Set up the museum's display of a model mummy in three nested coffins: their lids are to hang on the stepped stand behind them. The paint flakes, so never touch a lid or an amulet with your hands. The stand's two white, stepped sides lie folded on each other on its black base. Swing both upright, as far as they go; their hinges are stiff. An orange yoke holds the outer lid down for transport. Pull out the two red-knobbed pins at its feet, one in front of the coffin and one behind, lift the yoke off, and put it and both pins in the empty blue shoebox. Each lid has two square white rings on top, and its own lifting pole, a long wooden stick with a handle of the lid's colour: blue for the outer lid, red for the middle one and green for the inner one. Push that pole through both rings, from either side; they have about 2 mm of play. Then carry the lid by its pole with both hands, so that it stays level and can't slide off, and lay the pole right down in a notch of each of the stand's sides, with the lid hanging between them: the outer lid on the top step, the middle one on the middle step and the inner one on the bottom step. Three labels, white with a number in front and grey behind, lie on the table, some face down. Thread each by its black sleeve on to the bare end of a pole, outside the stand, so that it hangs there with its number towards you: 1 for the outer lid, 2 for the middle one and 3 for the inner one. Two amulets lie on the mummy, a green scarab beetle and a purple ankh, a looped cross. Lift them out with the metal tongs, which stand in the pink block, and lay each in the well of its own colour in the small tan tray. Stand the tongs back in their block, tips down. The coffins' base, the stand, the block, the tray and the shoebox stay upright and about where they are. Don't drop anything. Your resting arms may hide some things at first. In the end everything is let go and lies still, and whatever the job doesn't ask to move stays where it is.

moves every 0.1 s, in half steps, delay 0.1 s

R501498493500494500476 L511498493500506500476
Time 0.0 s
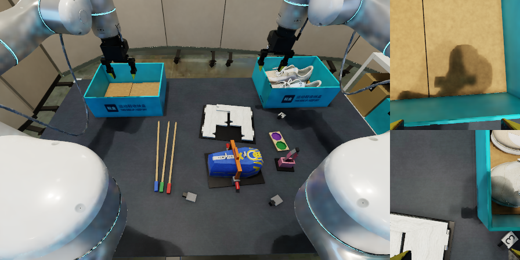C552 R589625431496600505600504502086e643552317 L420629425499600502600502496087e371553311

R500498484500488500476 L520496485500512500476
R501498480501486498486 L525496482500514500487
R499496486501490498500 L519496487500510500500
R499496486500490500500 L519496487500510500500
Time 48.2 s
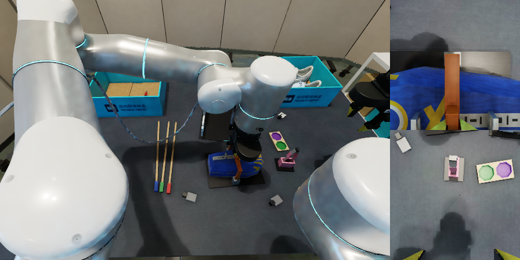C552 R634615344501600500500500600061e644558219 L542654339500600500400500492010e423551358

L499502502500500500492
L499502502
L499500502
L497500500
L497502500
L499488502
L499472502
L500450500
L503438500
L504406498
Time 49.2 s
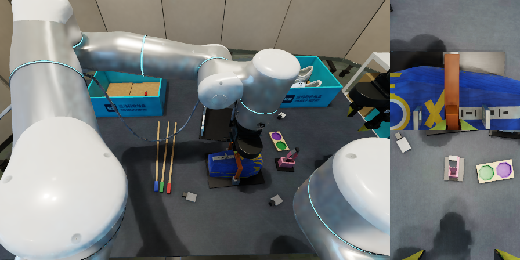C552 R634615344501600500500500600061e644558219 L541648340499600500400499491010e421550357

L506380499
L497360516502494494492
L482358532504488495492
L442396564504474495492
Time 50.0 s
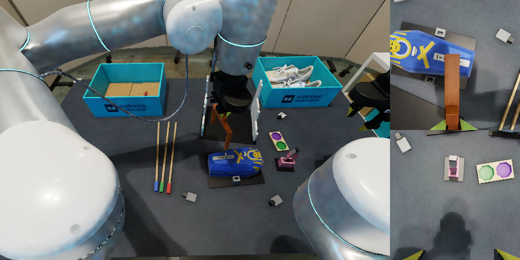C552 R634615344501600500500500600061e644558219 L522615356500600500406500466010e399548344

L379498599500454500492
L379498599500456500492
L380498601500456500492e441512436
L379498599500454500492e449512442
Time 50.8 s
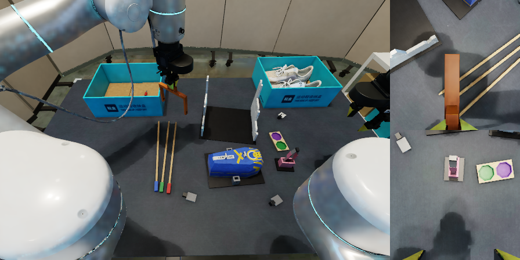C552 R634615344501600500500500600061e644558219 L476615394499600500442500419010e378549321

L380496601498456499492
L377498601500454500492
L375498601500454500492
L377502598501456498492
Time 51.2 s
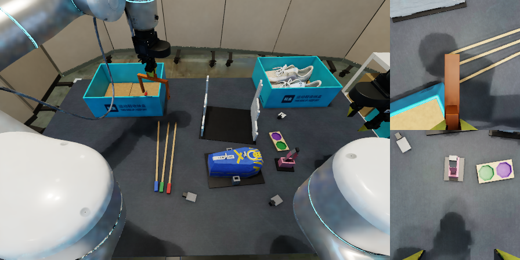C552 R634615344501600500500500600061e644558219 L454615413499600500468500405010e376548318

L377506601501454498492
L393542588498460499492
L408576580498466499492
L443620544498480499492
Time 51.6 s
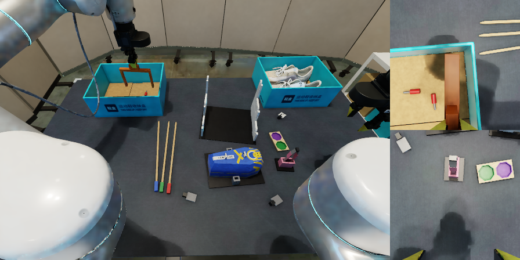C552 R634615344501600500500500600061e644558219 L432620432499600501496501400010e377550320

L473644517498490499492
L495642496
L502626494
L504586495
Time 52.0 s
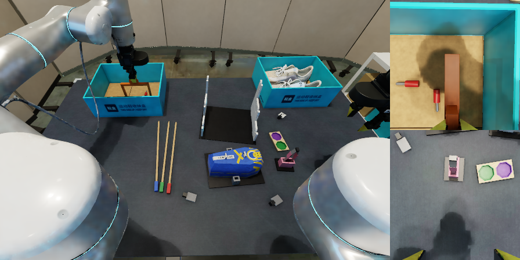C552 R634615344501600500500500600061e644558219 L426645436499600501503501400010e376561323

L502558494
L503532500
L503522500
L504512501
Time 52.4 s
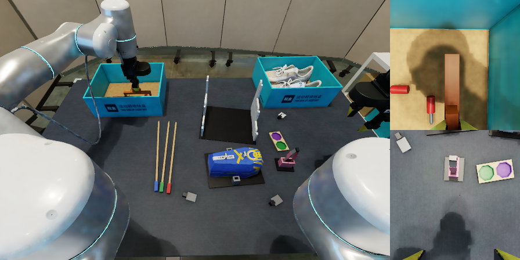C552 R634615344501600500500500600061e644558219 L426655436499600500503500400010e376566323

L504504501
L504500501500500500525
L504500501500500500525
L504500501500500500519
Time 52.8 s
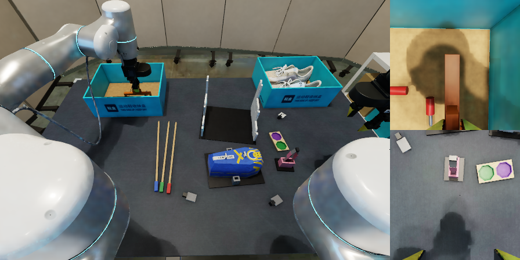C552 R634615344501600500500500600061e644558219 L426656436499600500503500400023e376567324

hold
hold
hold
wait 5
R469522500499498514469 L500466497
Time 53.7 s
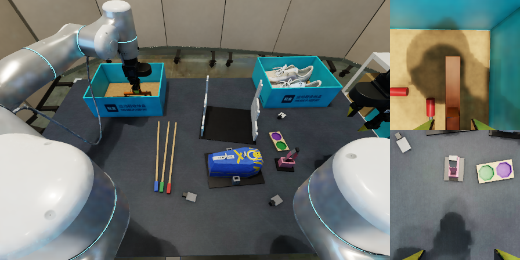C552 R634615344501600500500500600061e644558219 L426656436499600500503500400034e376566324

R436542499498496527469 L501434493500498500500
R400572495496496543481 L516410456503482500491
R377584494496494551500 L526408415503466500491
R367592491495494556500 L534440380503462500494
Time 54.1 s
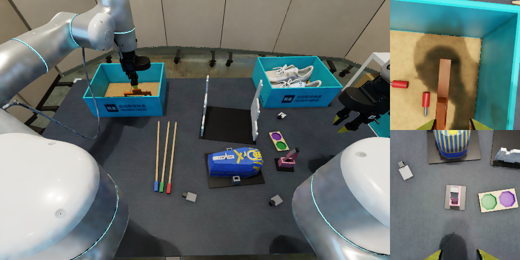C552 R620623344479598499498500600030e645567220 L428645430499600499515500401028e375561320

R366592490495494556500e497622503 L540468370503458500500
R364590491497494554500e489626501 L542506358500458500500
R363588493498494556500 L541526360500460500500
R393568492497496544500 L542542358498460499500
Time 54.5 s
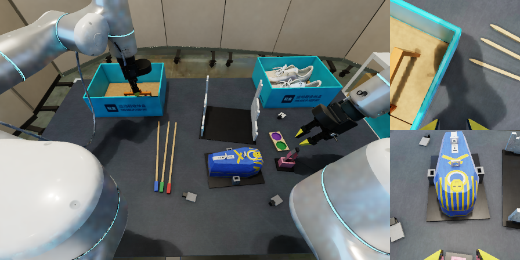C552 R594641343444583496494500600030e644589220 L435640406499600501548501412025e367558304

R421550492496498533500 L541550357498460499500
R463522501500498516500 L541552360498460499500
R486510501501498506500 L542550358498460499500
R500500503 L542550358498460499500
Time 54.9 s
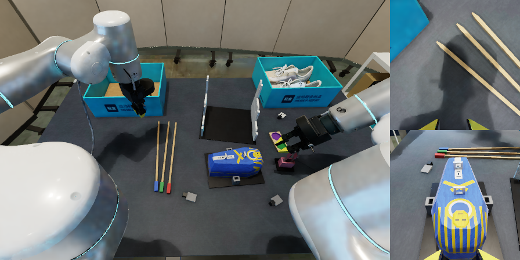C552 R581649342430571494492500600030e641601220 L442649381499600501575501433025e362561289

L542550358498460499500
L543550357498458499500
L543548357498458499500
L545548355497460497500
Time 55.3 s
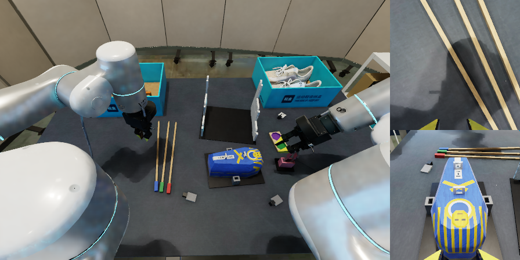C552 R581649342430571494492500600030e641601220 L449659356499600501593502463025e359565274

L543548357497458497500
L545548358498458499500
Re503488500 L547546355498458496500
Re504486498 L541534381498468496500e508504424
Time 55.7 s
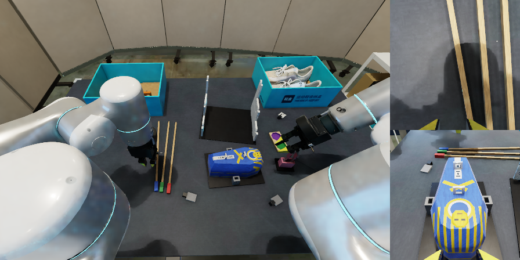C552 R581649342430571495492500600030e641601220 L455668331498600501600502495025e359569259

R498502496 L531524409497478497500e509494448
L514512452498492499500
L508502478
L501498496
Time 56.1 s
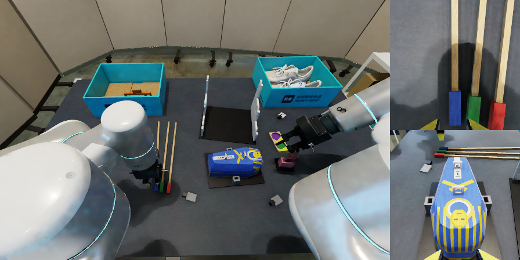C552 R581649342430571494492500600030e641600220 L460673317499600501600501509025e360570249

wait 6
L502502501
L502504501
L502506501
L500508503e496492520
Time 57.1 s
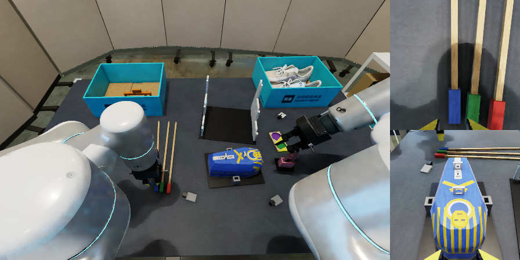C552 R581649342430571494492500600030e641600220 L460673316500600501600500509025e361570249

L499508504e496488523
L496508502
L499508502
L500508503
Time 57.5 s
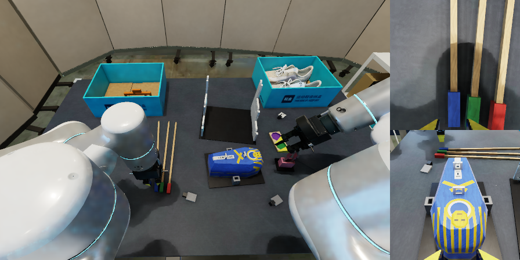C552 R581649342430571494492500600030e641600220 L460674317500600501600500509025e360569251

L499508504
L499506504e498492522
L499506504e496490523
L496508502
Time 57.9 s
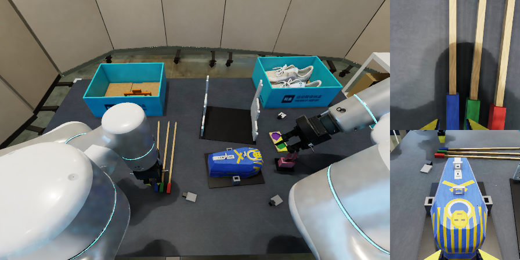C552 R581649342430571494492500600030e641600220 L461675317500600501600500509025e360568252

L499508502
L500508503
L502508504e497496519
L500508503e498494522
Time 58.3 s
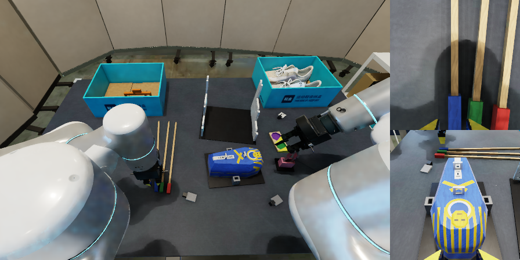C552 R581649342430571494492500600030e641600220 L461676317500600501600500509025e360568254

L496508502
L496508502
L497508503
L500508503
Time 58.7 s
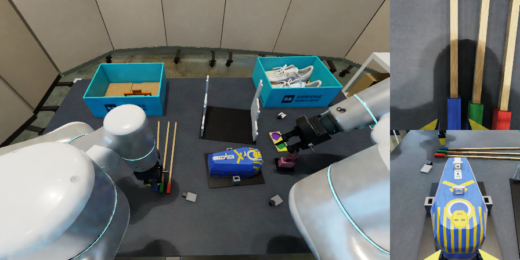C552 R581649342430571494492500600030e641600220 L460677318500600501600500509025e360567256

L500508503e497496519
L500508503e499494520
L496508502
L499508502
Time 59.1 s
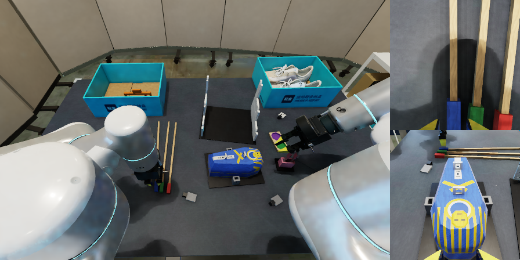C552 R581649342430571494492500600030e641600220 L460678318500600501600500509025e359566258

L500508503
L500508503
L500508503
L500508503e499496517
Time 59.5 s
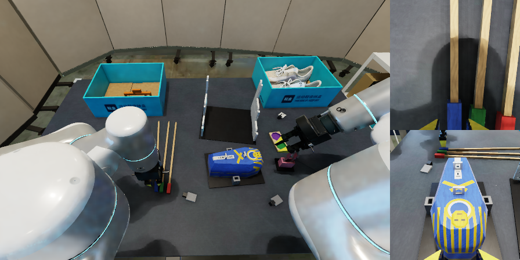C552 R581649342430571494492500600030e641600220 L460679318500600501600500509025e359567259

L500506503e499492520
L496508502
L497508500
L499508502
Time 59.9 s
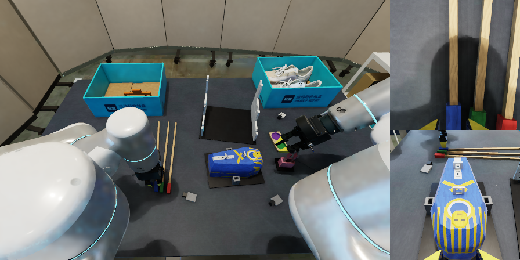C552 R581649342430571494492500600030e641600220 L460680318500600501600500509025e359566260

L500508503
L500508503
L500508500
L500508500e499496517
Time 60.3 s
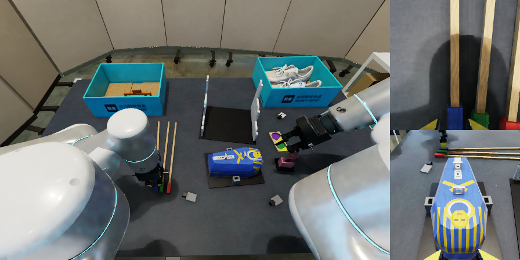C552 R581649342430571494492500600030e641600220 L460681318500600501600500509025e359566261

L502508501e499494520
L497510500
L500500500
hold
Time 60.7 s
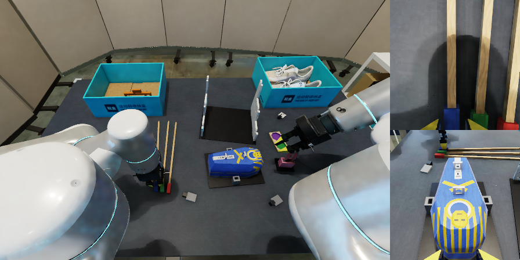C552 R581649342430571494492500600030e641600220 L461681318500600501600500509024e359565263

hold
hold
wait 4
L502490504501500498490
L502478507501500498490
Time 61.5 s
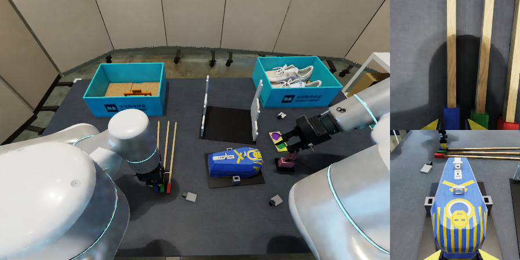C552 R581649342430571494492500600030e641600220 L461681318500600501600500508022e359566264

L511484543500502500494
L520496576500506500500
L527504603503508500500
L523506604502506501500
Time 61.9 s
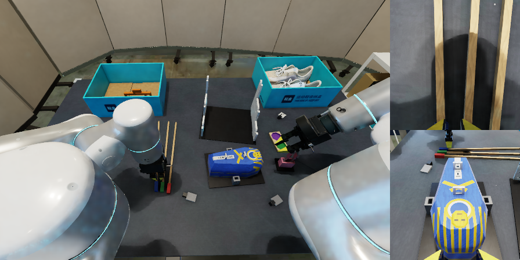C552 R581649342430571494492500600030e641600220 L464679327500600500600500506015e359567272

L519504583
L515502564503502500500
L507502532
L504500514
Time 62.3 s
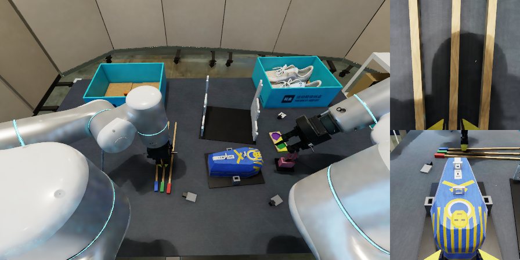C552 R581649342430571494492500600030e641600220 L467680340500600500600500504015e361572286

hold
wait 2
L500504503
L500510503
L499516502
